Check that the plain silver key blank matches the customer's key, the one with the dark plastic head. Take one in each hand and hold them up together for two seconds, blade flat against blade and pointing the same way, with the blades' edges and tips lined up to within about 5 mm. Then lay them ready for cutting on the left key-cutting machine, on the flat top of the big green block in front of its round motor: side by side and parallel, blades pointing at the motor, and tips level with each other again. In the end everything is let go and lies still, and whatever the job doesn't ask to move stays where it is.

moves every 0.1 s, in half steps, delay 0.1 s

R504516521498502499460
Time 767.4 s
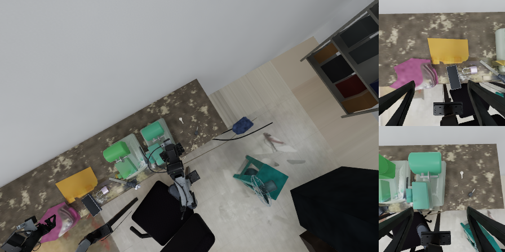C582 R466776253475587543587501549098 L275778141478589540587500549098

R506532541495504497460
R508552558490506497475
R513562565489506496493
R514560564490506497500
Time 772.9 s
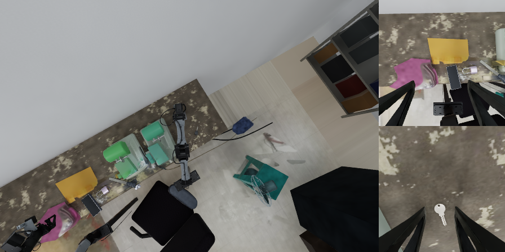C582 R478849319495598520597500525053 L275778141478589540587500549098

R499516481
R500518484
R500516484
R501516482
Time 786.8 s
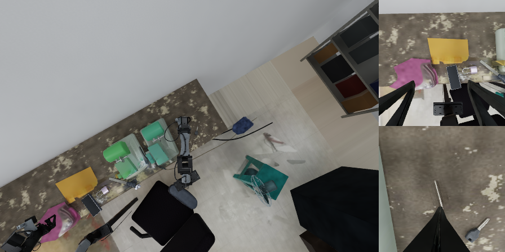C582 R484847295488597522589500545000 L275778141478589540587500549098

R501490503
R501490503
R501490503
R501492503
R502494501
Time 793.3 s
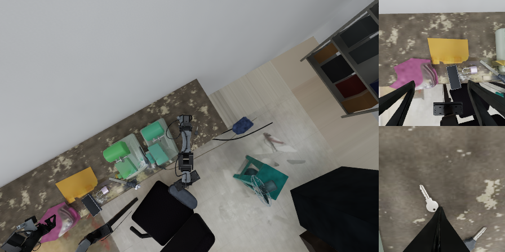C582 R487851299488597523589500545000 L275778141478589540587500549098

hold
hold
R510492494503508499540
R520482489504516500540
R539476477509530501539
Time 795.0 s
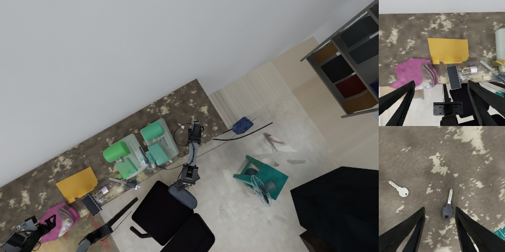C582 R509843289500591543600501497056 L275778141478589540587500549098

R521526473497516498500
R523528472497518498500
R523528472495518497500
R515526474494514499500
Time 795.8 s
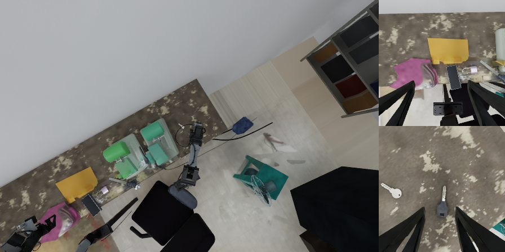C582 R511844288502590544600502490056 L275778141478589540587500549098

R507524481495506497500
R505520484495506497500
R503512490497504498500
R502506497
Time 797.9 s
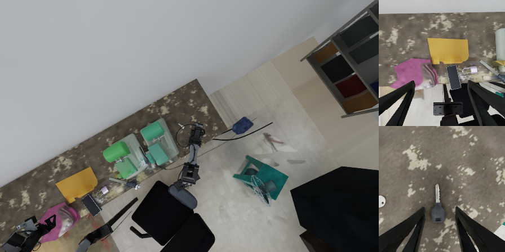C582 R514850287510589544597500477056 L275778141478589540587500549098

R492528493492498502500
R491528495493498500500
R491528495492498502500
R492528493492498502500
R492520493495498501500
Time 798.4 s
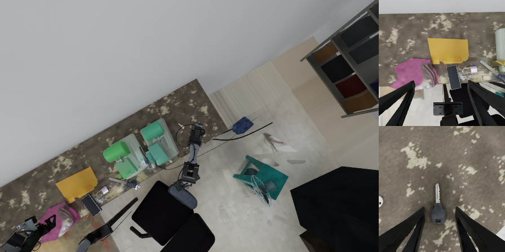C582 R514852287510590543597500477056 L275778141478589540587500549098

R495508497
R496504500
hold
hold
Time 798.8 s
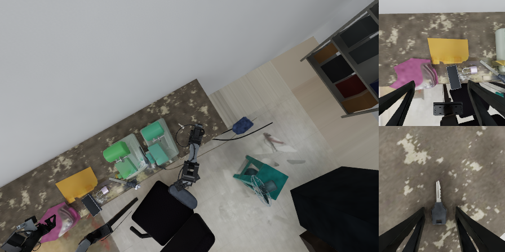C582 R513854286509591541598500478056 L275778141478589540587500549098

hold
hold
hold
R500500500500500500460
R498500499500500500460
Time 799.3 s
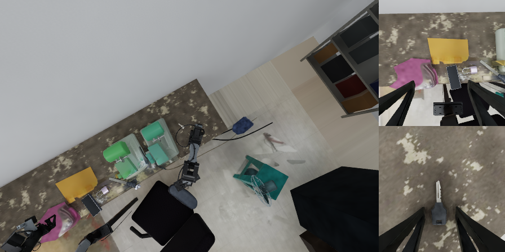C582 R513854286509591541598500478045 L275778141478589540587500549098

R498500499500500500466
R500500500500500500478
R500500500500500500478
R500500500500500500478
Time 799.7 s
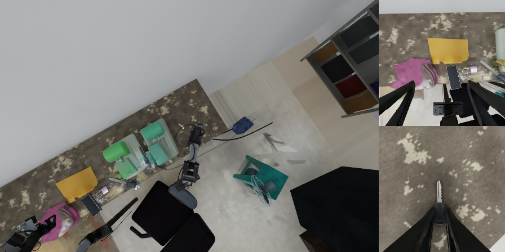C582 R513854286509591541598500478023 L275778141478589540587500549098

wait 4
R498484499
R497468498
R486436492
R477402489
R459374487510498499490
R447354495518496497490
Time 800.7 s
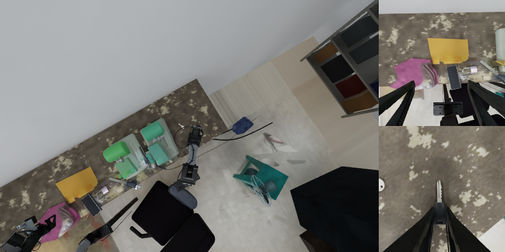C582 R509850280507594533598500480023 L275778141478589540587500549098

R432358486521494496490
R424372476519494495490
R428398472515498497490
R437416473514500499490
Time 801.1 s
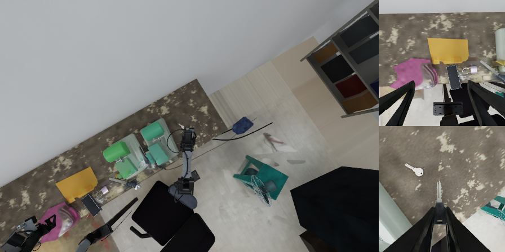C582 R495834273505593536599500487023 L275778141478589540587500549098

R444428472513502498490
R467442485513504498490
R466446483513504498490
R460448474510504499490
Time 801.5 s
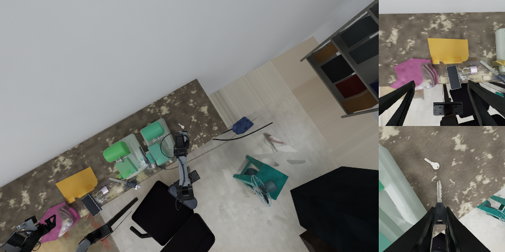C582 R485827268504593537600500491023 L275778141478589540587500549098

R444444465512500500490
R464448482513504501490
R464452482512504500490
R458456473510504499490
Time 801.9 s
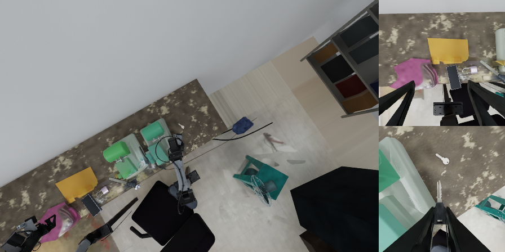C582 R476824262503593537600499495023 L275778141478589540587500549098

R440448467511500502490
R462446485514504504490
R461446487516506505490
R453446482515506502490
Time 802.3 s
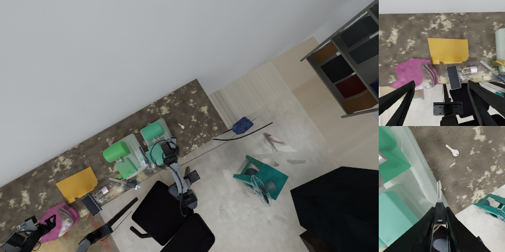C582 R467823255502593536600498499023 L275778141478589540587500549098

R436444472514502504490
R458446489516506505490
R459450490515508506490
R453454482513506505490
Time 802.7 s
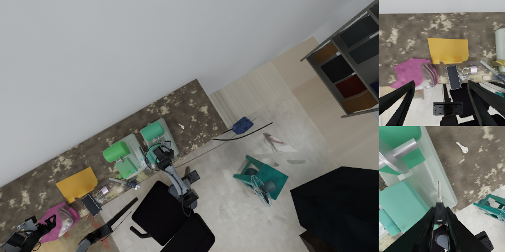C582 R457820248502593537600497502023 L275778141478589540587500549098

R435454473513502505490
R454460487511506504490
R456464488510506503490
R448466481510506503490
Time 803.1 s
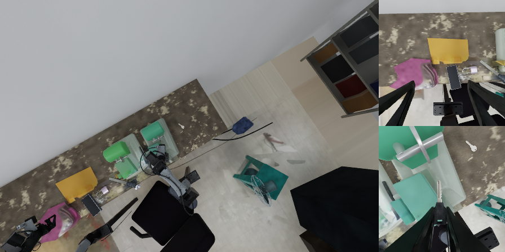C582 R448817243500593538600498505023 L275778141478589540587500549098

R432464474510502503490
R452468486510506506490
R454468487510506506490
R446468482509504505490
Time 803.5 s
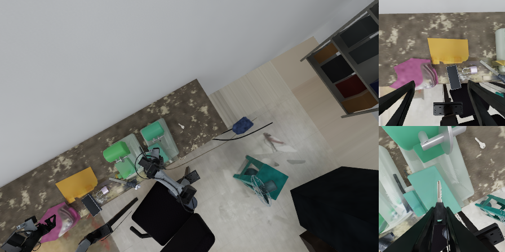C582 R438816237499593538600497508023 L275778141478589540587500549098

R427468474509502505490
R450472487509504505490
R451472485509504505490
R443470483509504505490
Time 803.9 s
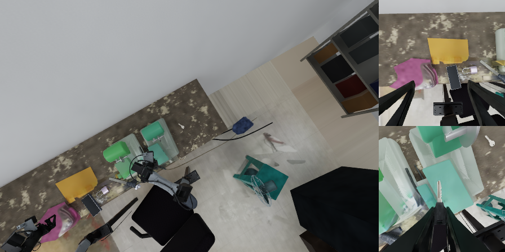C582 R429816231499593538599497511023 L275778141478589540587500549098

R426472473509500508490
R448474486508502507490
R450474487509504505490
R440474484509502505490
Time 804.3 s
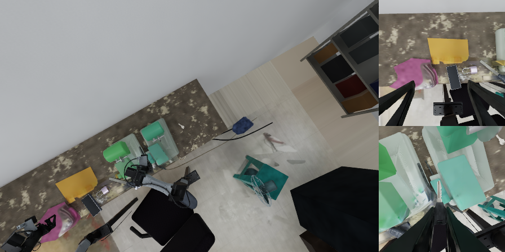C582 R419815225498592538599497514023 L275778141478589540587500549098

R424476472508498507490
R447478483506502506490
R448478486508502507490
R440478484508502507490
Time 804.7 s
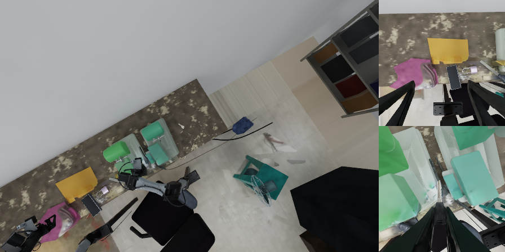C582 R409815220496592538599497516023 L275778141478589540587500549098

R423480473509498505490
R446482485507500504490
R444484488506500506490
R438482487506500506490
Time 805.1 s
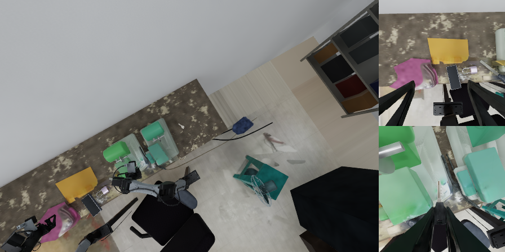C582 R400816215495592538598497519023 L275778141478589540587500549098

R421486477506496506490
R445488484507498504490
R449490491506500506490
R453488498506502506490
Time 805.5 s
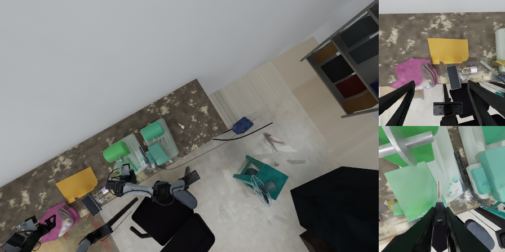C582 R389818210494592538597497522023 L275778141478589540587500549098

R449488496506502506490
R457492494507500504490
R468490500507500504490
R474488505507502504490
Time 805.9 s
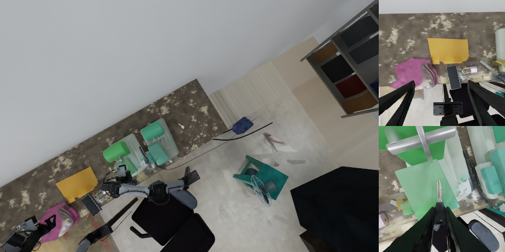C582 R382819208493592538597498523023 L275778141478589540587500549098

R478488510507504504490
R478490510507504504490
R480490511507502504490
R481490509507502504490
